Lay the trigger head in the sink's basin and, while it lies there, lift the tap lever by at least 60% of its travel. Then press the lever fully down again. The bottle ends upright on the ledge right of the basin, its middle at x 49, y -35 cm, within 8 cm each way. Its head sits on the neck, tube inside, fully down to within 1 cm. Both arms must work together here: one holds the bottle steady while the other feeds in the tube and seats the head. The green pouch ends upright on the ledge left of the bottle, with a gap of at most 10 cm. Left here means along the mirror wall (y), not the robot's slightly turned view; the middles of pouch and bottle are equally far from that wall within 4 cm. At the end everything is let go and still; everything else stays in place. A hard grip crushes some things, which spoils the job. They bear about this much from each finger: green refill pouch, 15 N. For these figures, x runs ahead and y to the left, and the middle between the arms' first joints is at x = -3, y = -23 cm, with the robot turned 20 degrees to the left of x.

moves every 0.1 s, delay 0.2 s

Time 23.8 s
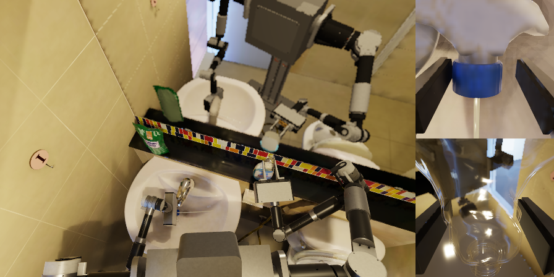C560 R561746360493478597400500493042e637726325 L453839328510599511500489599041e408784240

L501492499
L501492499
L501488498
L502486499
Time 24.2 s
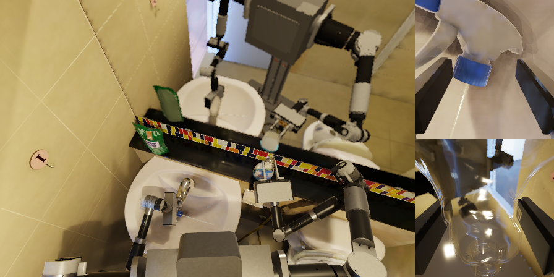C560 R561746360493478597400500493042e637726325 L453834327510599511501489599041e409784240

L501486500
L501492500
L501498500
hold
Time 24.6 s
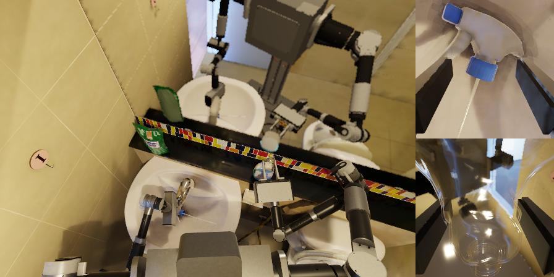C560 R561746360493478597400500493042e637726325 L454829326510599511501489599041e410783241

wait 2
L497495504500502499500e497500505
L491482513501508498500e489501520
L482465524502516498500e479500538
L475449532503522497500e472497554
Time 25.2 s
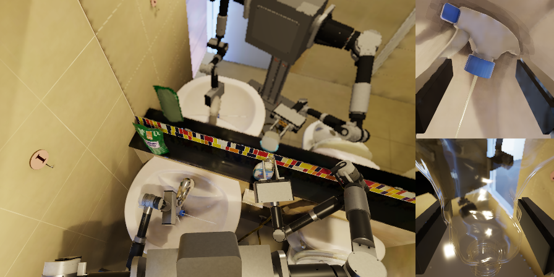C560 R561746360493478597400500493042e637726325 L453827327512599510504489599041e408783244

L470437533504526497500e467492561
L468432529506528498500e466487562
L469435523507526498500e469484555
L474446515506522499500e475484543
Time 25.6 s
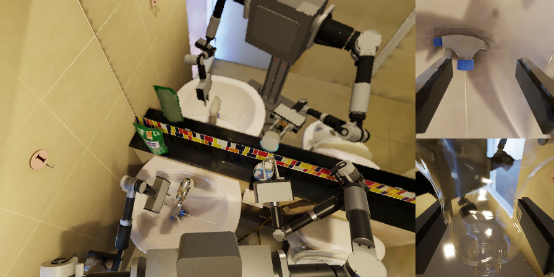C560 R561746360493478597400500493042e637726325 L443805337520598508537485592041e397782263

L483466509504513500500e484489527
L493487505502505500500e494495511
L498497502
hold
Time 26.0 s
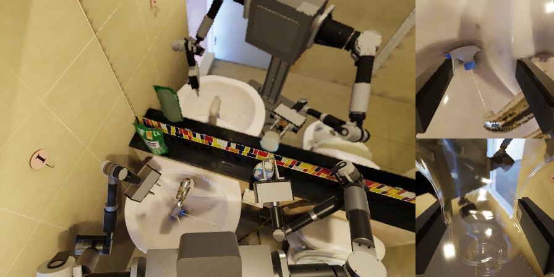C560 R561746360493478597400500493042e637726325 L434786342523597509559478577041e387776279

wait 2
L505499499501504501500e501499503
L519494498502515502500e505495513
L535489495504530503500e510490526
L544485493505541506500e514484536
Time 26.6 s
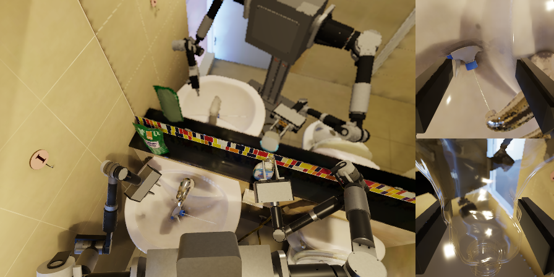C560 R561746360493478597400500493042e637726325 L436785342523597509565478573041e388775281

L545484490505547509500e516478543
L540485489505549510500e516474544
L531488490505547511500e515473541
L521490492504541512500e513473536
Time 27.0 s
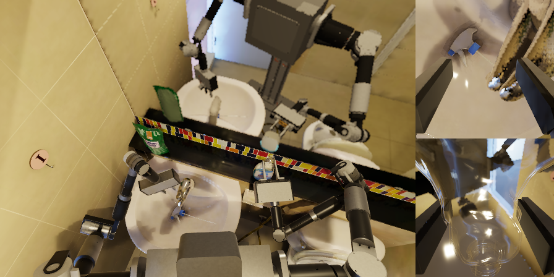C560 R561746360493478597400500493042e637726325 L453780338516599502597484519041e393768295

L513493494503532511500e511477529
L507496497502519507500e507485517
L502498500500507503500e503494507
hold
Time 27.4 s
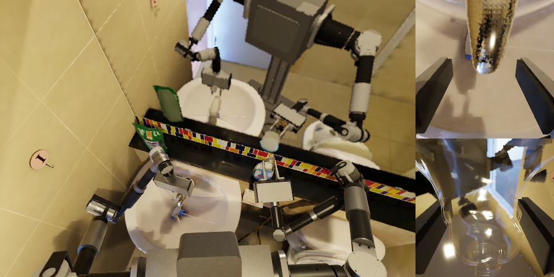C560 R561746360493478597400500493042e637726325 L461777335501600501594499466041e397759309

hold
hold
hold
L501511500e496505495
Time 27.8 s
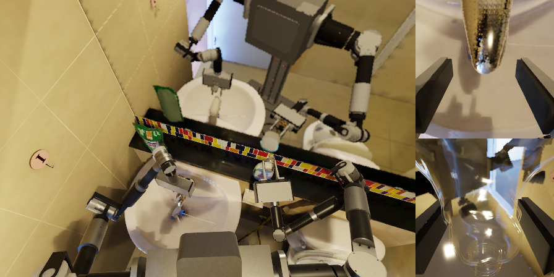C560 R561746360493478597400500493042e637726325 L461776335499600501593501462041e398758310

L503533501e490513486
L502538500e489514484
L500521498e493508491
L500505499
hold
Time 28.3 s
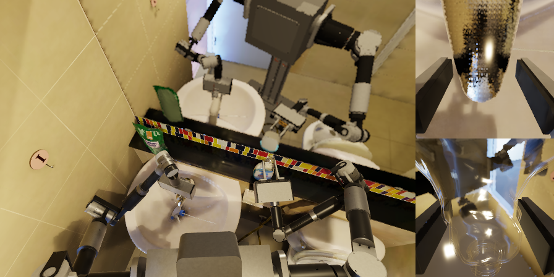C560 R561746360493478597400500493042e637726325 L462787335499600500592501462041e395761306

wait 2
L500500500500499500495
L500500500500500500495
L500500500500500500489
L500500500500500500489
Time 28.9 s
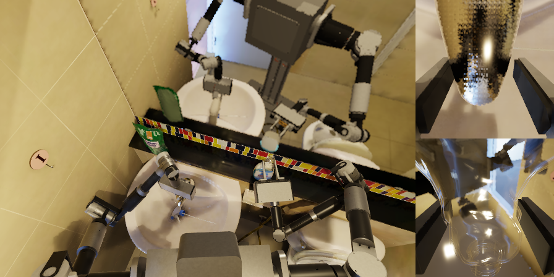C560 R561746360493478597400500493042e637726325 L462788335499600500592501462037e395762306

L499500500500500500489
L500500500500500500495
L500500500500500500495
L501495501500500500495
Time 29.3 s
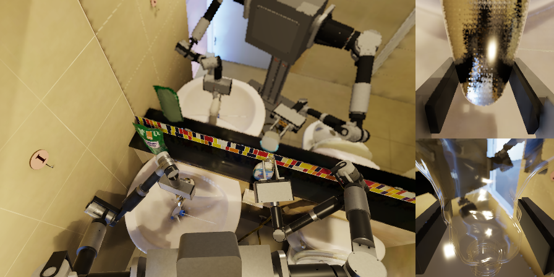C560 R561746360493478597400500493042e637726325 L462788335499600500593501463030e395762306

L502489504500500500505
L502487506
L502487506
L502488507
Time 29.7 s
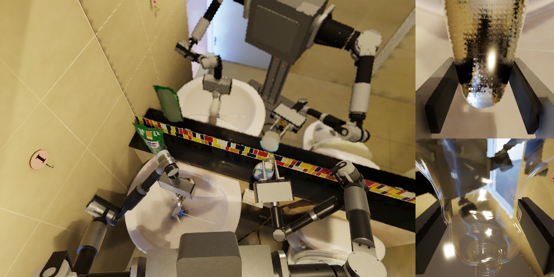C560 R561746360493478597400500493042e637726325 L462785336498600500593502463030e396761307

L503488508
L502493505
L501498501e497496504
Le496497503
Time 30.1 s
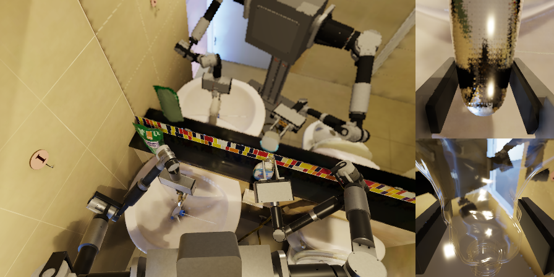C560 R561746360493478597400500493042e637726325 L463781338498600500593501463030e398758310

hold
hold
hold
L498510496e494506494
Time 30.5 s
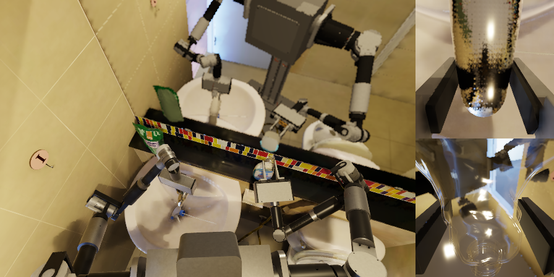C560 R561746360493478597400500493042e637726325 L463781338498600500593502463030e397757311

L495530488e486516482
L494534485e484519479
L497519491e491510488
L500530489e490514483
L498514494
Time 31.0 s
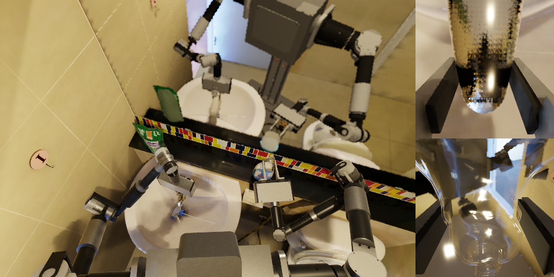C560 R561746360493478597400500493042e637726325 L462784336500600501592501462030e395759309

L500502499
hold
L500501500500500500514
L500501501500500500513
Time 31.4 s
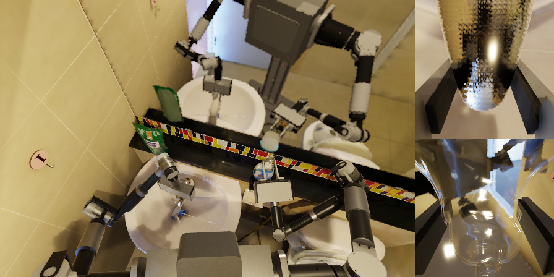C560 R561746360493478597400500493042e637726325 L462789335499600501593501463030e393762306

L499500500
hold
hold
hold
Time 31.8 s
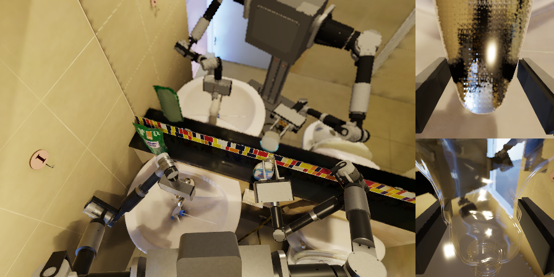C560 R561746360493478597400500493042e637726325 L462790335499600501593501462043e393762306

L500494500
L499488500
L499486500
L500485501
L500485501
L499486500
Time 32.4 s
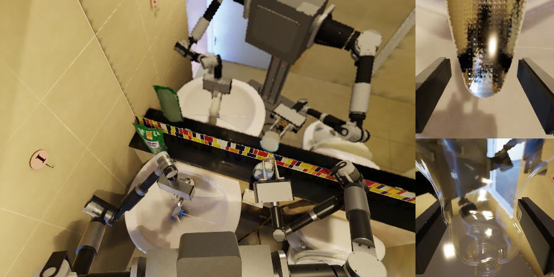C560 R561746360493478597400500493042e637726325 L461786334499600500593501462043e394761307

L499486500
L500487500
L500493500
L500498500
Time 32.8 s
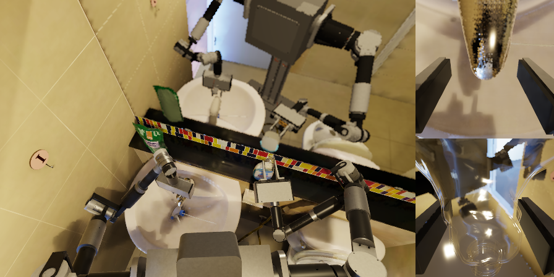C560 R561746360493478597400500493042e637726325 L461780334499600500593501462043e396759309

hold
hold
L501500501500497497500e498503496
L501500503499488492500e496512486
L498500507497476486500e494521474
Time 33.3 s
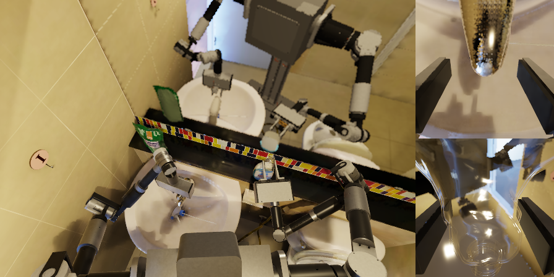C560 R561746360493478597400500493042e637726325 L461779335500600501593500463043e396759309

L492501511496467482500e491527463
L481504516495462481500e488529456
L469507518494460483500e487527454
L462509518494461486500e488522457
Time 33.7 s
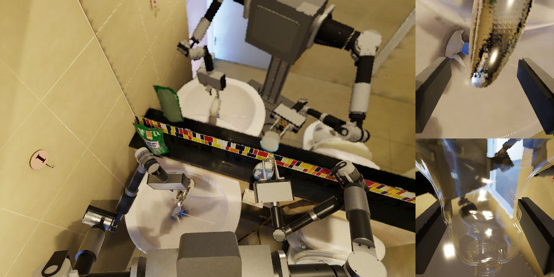C560 R561746360493478597400500493042e637726325 L459778339521598502598479500043e394767298

L464509514495469490500e490516464
L474507507497481495500e494509478
L489503502499492498500e497504490
L498501500
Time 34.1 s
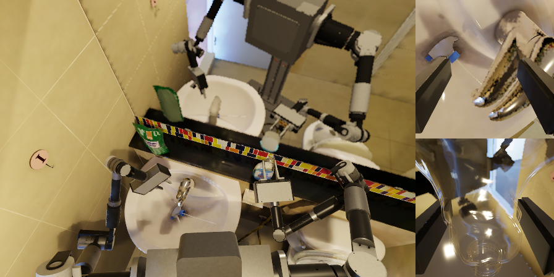C560 R561746360493478597400500493042e637726325 L445781345536593510580464548043e390775283

hold
hold
hold
L504510499497497498500e503503493
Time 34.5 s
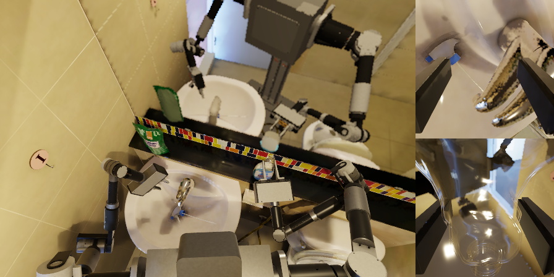C560 R561746360493478597400500493042e637726325 L444782346536592512577463551043e390776279

L514536493490489493500e510511471
L524568482482480489500e517519444
L528591467476473488500e522519425
L526598454474471489500e523514420
L520588449477475493500e520507428
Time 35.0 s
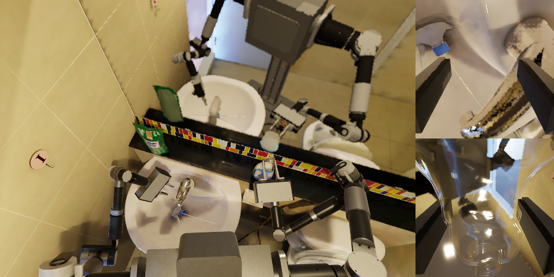C560 R561746360493478597400500493042e637726325 L451801342546589506559465573043e394780266

L511558460485484496500e514501453
L505523481494494498500e506500480
L501504496
hold
